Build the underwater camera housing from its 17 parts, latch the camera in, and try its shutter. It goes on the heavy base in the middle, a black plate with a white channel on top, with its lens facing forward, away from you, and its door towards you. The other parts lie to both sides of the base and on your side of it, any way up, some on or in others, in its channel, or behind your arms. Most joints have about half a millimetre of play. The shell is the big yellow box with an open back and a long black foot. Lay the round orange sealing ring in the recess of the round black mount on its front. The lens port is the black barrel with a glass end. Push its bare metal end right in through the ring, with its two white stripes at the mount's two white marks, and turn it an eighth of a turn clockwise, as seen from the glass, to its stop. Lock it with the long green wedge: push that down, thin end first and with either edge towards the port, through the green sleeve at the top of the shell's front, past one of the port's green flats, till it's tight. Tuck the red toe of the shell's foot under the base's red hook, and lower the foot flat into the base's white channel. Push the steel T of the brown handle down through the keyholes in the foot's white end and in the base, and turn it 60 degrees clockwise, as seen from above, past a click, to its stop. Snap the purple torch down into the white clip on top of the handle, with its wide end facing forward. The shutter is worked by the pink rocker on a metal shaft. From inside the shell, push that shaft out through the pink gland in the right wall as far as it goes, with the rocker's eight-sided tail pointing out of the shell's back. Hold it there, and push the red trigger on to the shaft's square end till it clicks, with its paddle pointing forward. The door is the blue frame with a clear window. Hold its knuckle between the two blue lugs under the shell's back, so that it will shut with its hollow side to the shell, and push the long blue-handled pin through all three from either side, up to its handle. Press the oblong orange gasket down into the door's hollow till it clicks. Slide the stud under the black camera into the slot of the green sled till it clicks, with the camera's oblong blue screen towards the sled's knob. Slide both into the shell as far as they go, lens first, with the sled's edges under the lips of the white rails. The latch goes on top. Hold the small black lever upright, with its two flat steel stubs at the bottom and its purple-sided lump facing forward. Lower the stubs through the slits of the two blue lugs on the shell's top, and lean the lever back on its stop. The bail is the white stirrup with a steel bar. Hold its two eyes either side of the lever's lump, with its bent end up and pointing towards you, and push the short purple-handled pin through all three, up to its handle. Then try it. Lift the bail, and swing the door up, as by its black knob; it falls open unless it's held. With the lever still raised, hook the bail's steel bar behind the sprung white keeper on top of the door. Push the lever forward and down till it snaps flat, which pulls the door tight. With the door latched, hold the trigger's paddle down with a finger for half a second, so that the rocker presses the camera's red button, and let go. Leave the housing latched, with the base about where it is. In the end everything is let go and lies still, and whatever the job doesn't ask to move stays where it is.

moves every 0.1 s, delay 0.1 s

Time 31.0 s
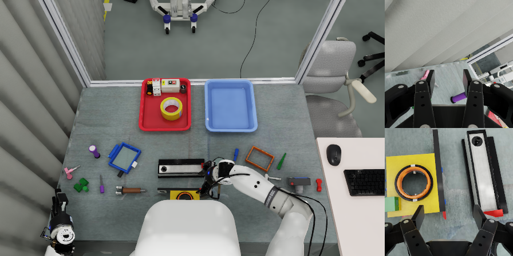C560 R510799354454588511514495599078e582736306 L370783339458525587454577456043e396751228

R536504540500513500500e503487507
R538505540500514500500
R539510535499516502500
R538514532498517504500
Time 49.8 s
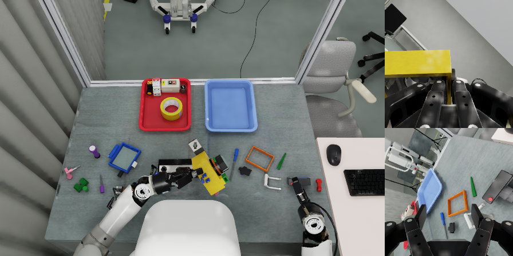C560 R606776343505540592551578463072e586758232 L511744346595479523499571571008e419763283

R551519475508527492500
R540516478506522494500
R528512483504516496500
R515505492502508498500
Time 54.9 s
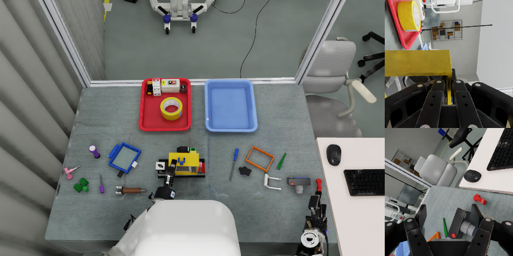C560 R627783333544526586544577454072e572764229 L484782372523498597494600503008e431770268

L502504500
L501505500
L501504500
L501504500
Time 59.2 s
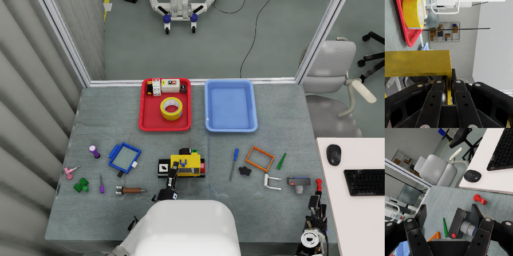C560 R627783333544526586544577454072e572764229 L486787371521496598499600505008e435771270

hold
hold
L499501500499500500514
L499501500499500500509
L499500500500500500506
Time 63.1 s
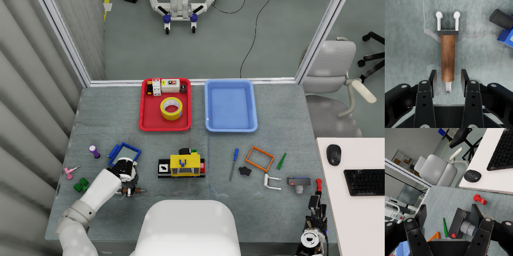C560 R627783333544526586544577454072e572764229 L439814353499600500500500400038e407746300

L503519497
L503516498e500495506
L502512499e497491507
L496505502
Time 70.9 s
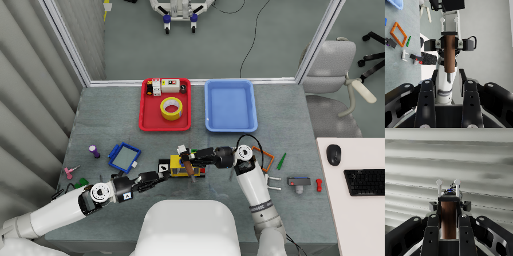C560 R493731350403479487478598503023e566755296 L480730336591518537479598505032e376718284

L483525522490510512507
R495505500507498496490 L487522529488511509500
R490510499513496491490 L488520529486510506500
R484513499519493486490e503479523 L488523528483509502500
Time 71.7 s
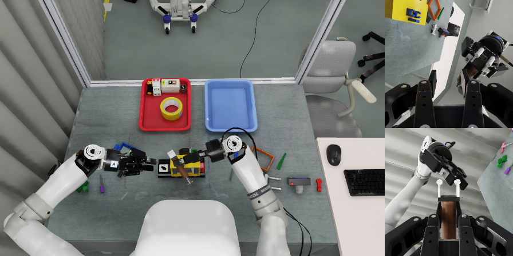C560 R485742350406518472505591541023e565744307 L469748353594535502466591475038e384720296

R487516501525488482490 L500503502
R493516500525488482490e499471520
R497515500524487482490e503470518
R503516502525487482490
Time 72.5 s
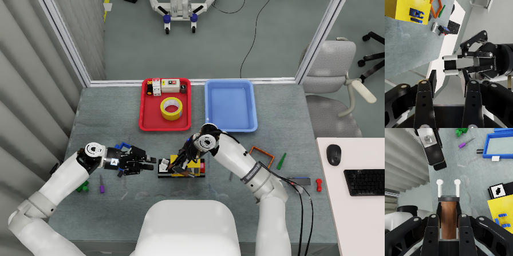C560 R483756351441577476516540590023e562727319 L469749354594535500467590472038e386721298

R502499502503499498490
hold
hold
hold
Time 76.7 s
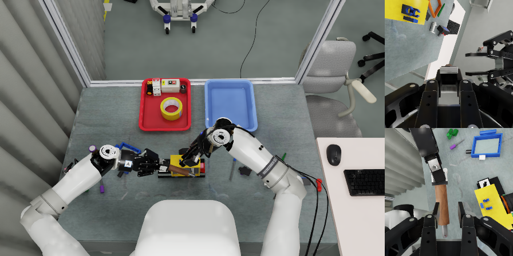C560 R495750357435575485525540588032e575720318 L479754354593536500466590473022e391724302

R554523517494531513500 L492513511511508520490
R555525514496530514500 L490516514514510524490
R557527509497530513500 L488516515514512525490
R557527506497530512500 L486518515513513526490
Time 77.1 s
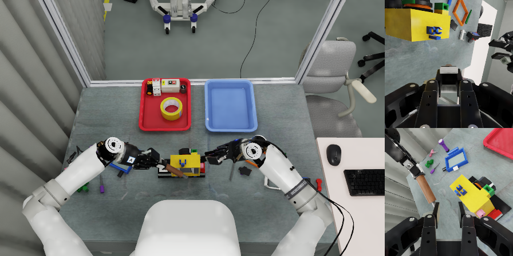C560 R516757364420558515551552569032e595729301 L475761359578562498438578494022e394718308

R558526502498530511500 L484518513512514525490
R559526498499530510500 L482517510511515524490
R559525494500529509500 L486518512513515525490
R559524491500529508500e517507448 L492519514514514525490
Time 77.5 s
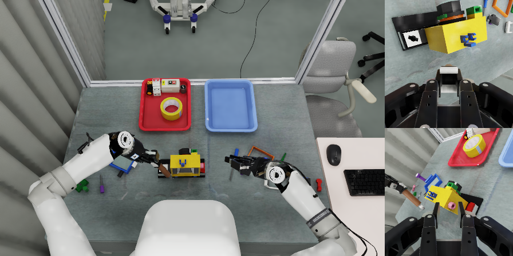C560 R540765366426544551566563542032e607733280 L468770364549587499415548522022e401711315

R559522488500528507500e513504450 L504521519516512523490
R558522484500528507500 L511523525518511522490
R558519482500528505500 L513518520514510517490
R557518480500527504500 L512513515510507513490
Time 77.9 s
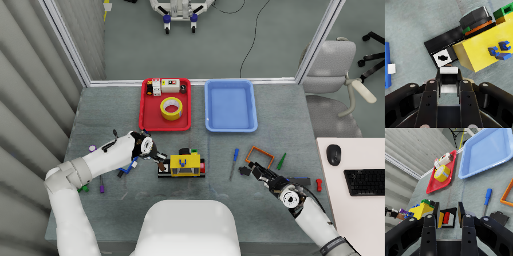C560 R564772362450534580570570515032e613733261 L469779373520597516411511544022e411709322

R557516478500526504500 L505507509506503507490
R556516476500526503500 L503502501e503504500
R555514475501526502500e498501467 L498500500
R554513473501526502500e494505468 L498501499
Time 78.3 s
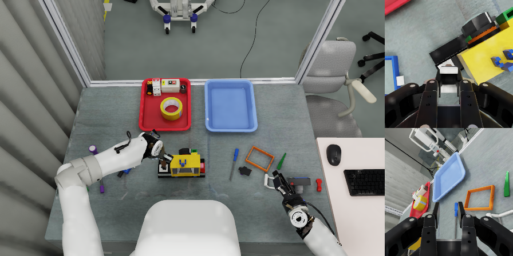C560 R588777354484529594567573489032e615731247 L472781376513596523413500549022e417709324

R554514471500526503500 L497501500
R553512471501526503500 L498500500
R553510471501526502500
R554511469501526501500
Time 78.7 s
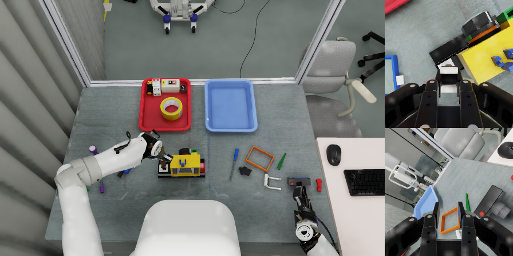C560 R611780343520527594556576467032e612732237 L472781376513596523413500549022e417709324

R543508475501520500500
R531507481500515501500
R516503490500508501500e492508492
R505502496e494506494
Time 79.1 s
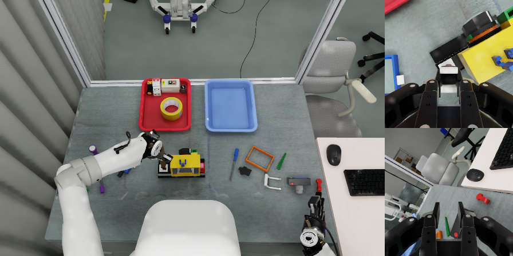C560 R627783334544526586545577455032e609734231 L471781376513597523413500549022e417709324

R501502498
hold
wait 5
L499503500
L499506500
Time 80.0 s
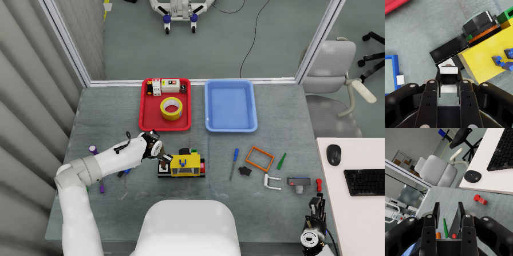C560 R627783333545526586544577454032e608736230 L471782376513597523413500549022e417710324

L499507500
L500505500
L500504500
L500504500
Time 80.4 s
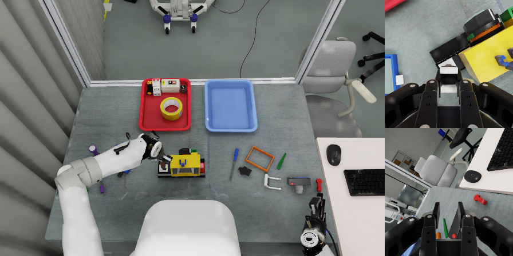C560 R627783333545526586544577454032e608736230 L471783376513597523412500548022e417711324

L501505500
L501505500
L501505499
L501505499
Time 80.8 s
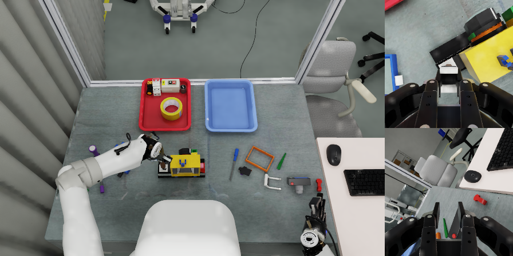C560 R627783333545526586544577454032e608736230 L471785376513596523412500548022e417712324

L501506499
L500507500
L500507499
L500506499
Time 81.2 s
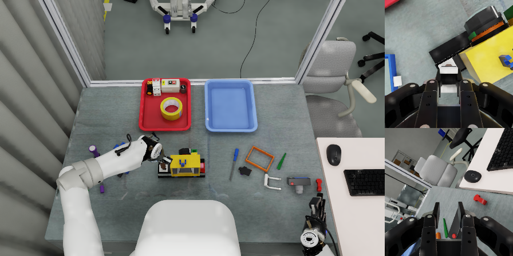C560 R627783333545526586544577454032e608736230 L471787376513596523413500548022e417713324

L501506499
L501505500
L500506500
L500507499
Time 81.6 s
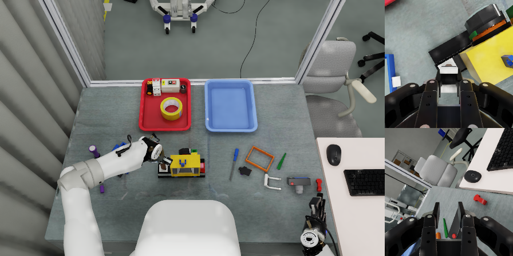C560 R627783333545526586544577454032e608736230 L471789376513596523413500548022e418714323

L500507499
L501506499
L501505499
L500505500
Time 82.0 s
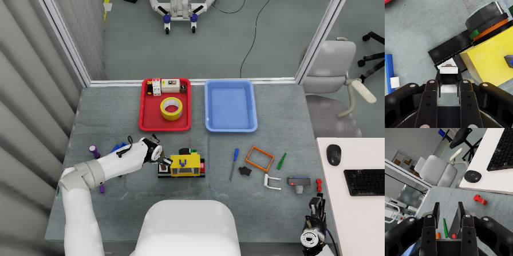C560 R627783333545526586544577454032e608736230 L471790376513596523412500548022e418715323

L500504500
L500503499
L500500500
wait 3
L500501500500508500490
L500501500500516500490
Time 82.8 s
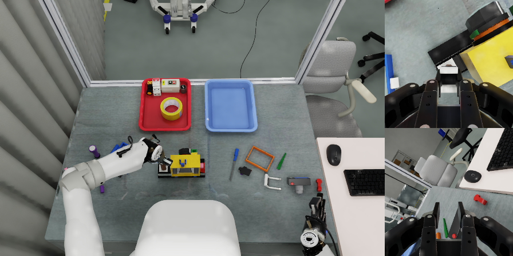C560 R627783333545526586544577454032e608736230 L471791376514596523414500551022e418715323

L500500500500518500490
L499500499500518500490
L499499499500518500490
L499500500500518500490
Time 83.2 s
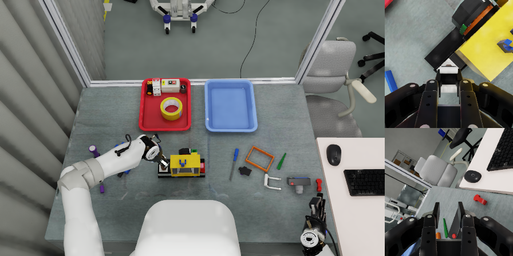C560 R627783333545526586544577454032e608736230 L471791376519596518431500572022e418713324

L500502500500517500490
L500503500501517501490
L500503500501518501490
L500502500500518500490
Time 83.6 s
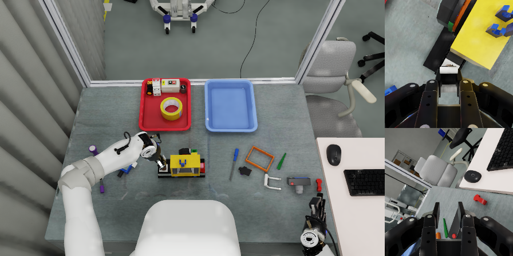C560 R627783333545526586544577454032e608736230 L471791375524596513453500588022e419712324

L499502500500510501490
L499501500
L499500500
L499499500
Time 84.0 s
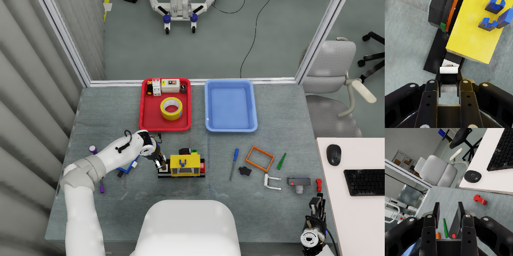C560 R627783333545526586544577454032e608736230 L471791375525596510464500593022e421712325

L500500500
hold
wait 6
L500500500500500500514
L500500500500500500509
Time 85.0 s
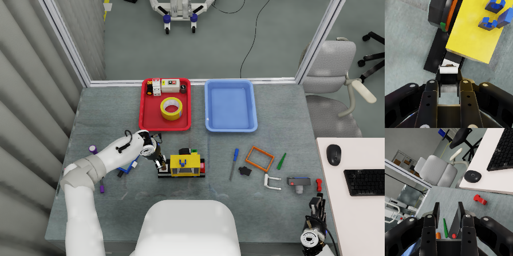C560 R627783333545526586544577454032e608736230 L471791375524596510464499593023e421712325

L500500500500500500507
hold
hold
hold
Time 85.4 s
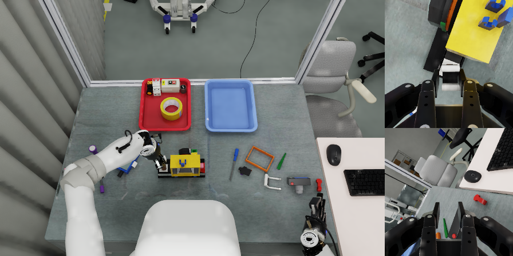C560 R627783333545526586544577454032e608736230 L471791375524597510464499593031e420711325

L499494500
L497489499
L495482499
L494478499
L492483494507499492500
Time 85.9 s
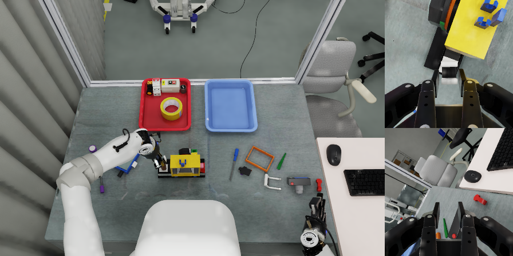C560 R627783333545526586544577454032e608736230 L470786374524597509464500593031e417709324

L489490489514498485500
L482498483517495482500
L484501481518494481500
L486508482516492481500
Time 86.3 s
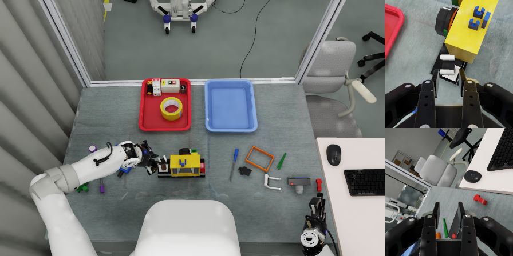C560 R627783333545526586544577454032e608736230 L467782371543584532460487591031e400709315

L489512485515489480500
L494520489513486480500
L498526494511484481500
L504532497509483482500
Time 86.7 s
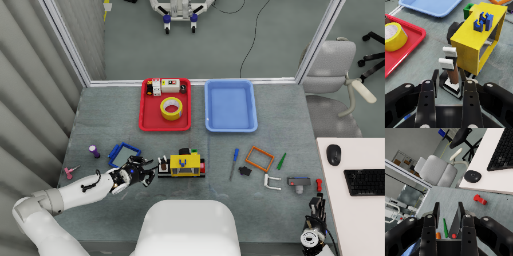C560 R627783333545526586544577454032e608736230 L464786368557558559439481577031e390720303

L508535501508481482500
L512536502507480482500
L513536502506480483500
L512530500504484487500
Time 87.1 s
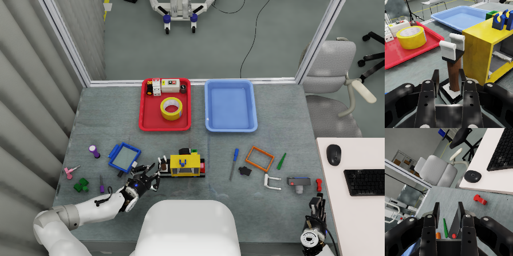C560 R627783333545526586544577454032e608736230 L466797371549533581416491554031e397738298

L510523499502488490500
L504511500501493495500
L502505498
hold
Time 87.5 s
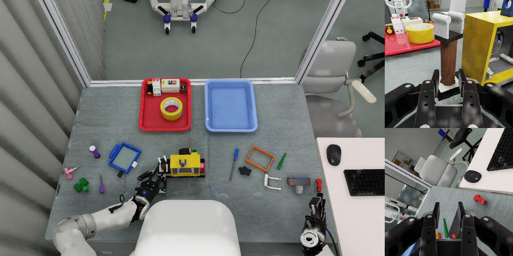C560 R627783333545526586544577454032e608736230 L469804371540525588409499541031e406750295

hold
hold
L502502506501499501500
L504504513
L507503515
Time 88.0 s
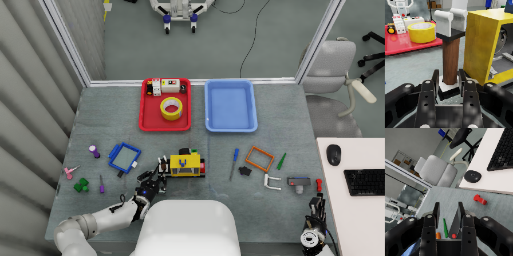C560 R627783333545526586544577454032e608736230 L469806373539525589409498540031e407750295

L507501514
L505501510
L504500507
L502499504501500500470
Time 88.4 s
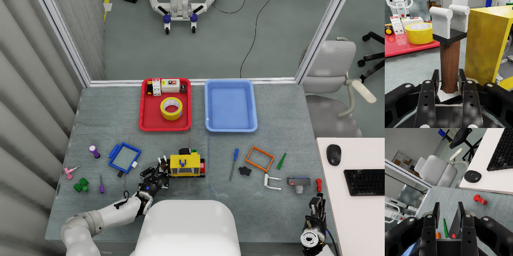C560 R627783333545526586544577454032e608736230 L471807377539525589408498540031e412751297

L501499502500500500470
L500499501500500500478
L500499501500500500478
L500499501500500500478
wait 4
L500499500500506500490
L501499500500513501490
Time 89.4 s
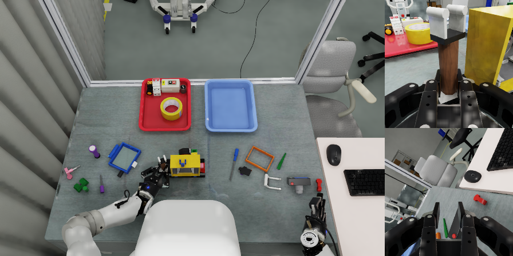C560 R627783333545526586544577454032e608736230 L472807378540525588409498542023e412751298

L501499500500515501490
L501499500500515501490
L501499500500515501490
L500500500500515501490
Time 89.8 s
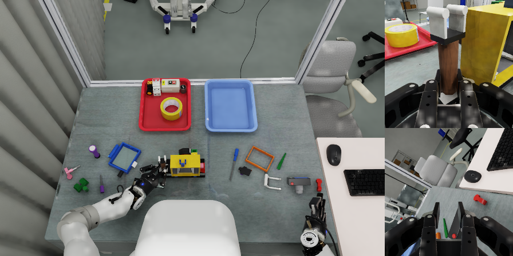C560 R627783333545526586544577454032e608736230 L472807377558526577420498560023e410747301

L500501500501514501490
L501503500500514501490
L500503500500508501490
L500502501
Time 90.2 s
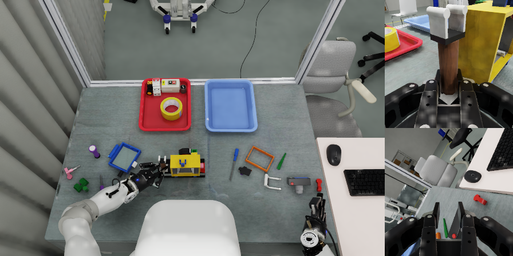C560 R627783333545526586544577454032e608736230 L473807377572525564434498575023e411745304

L500501500
L499501500
L500500500
hold
hold
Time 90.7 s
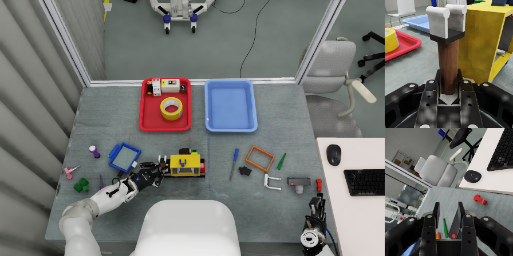C560 R627783333545526586544577454032e608736230 L473807377572526564434498575023e411744304

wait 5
L500500500500497500490
L500500500500495499490
L499500500500497499514
L500500500500499500509
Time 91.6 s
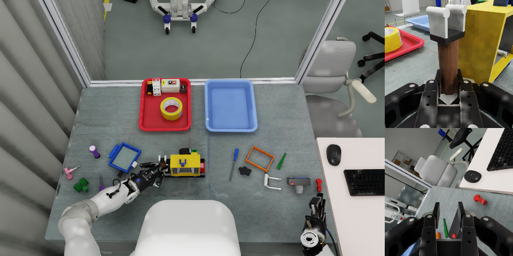C560 R627783333545526586544577454032e608736230 L473807377570526567431498573023e411745304

L500500500500499500507
hold
hold
hold
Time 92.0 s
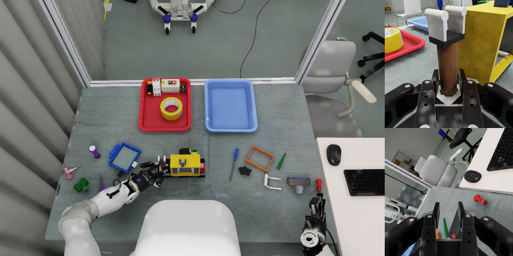C560 R627783333545526586544577454032e608736230 L473807378569525567431498572031e410745303

L496499496
L492498492
L486497488
L484495485
L465493484498489493500
